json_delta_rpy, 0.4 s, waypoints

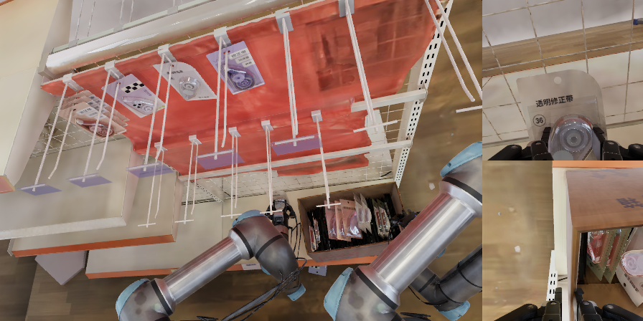R 425 -438 268, 53 1 -85, 0 100 1, 16. L 576 78 109, 88 5 -48, -4 -98 -18, 49. Camera 109 -233 1593, 42 29 -86, -2 -94 -33

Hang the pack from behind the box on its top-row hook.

{"right": {"position": {"x": 0.0, "y": 0.1, "z": 0.0}}, "left": {"position": {"x": -4.3, "y": -1.9, "z": 7.0}, "rotation": {"roll": -0.2, "pitch": -0.2, "yaw": 0.0}, "grip": 0.10}}
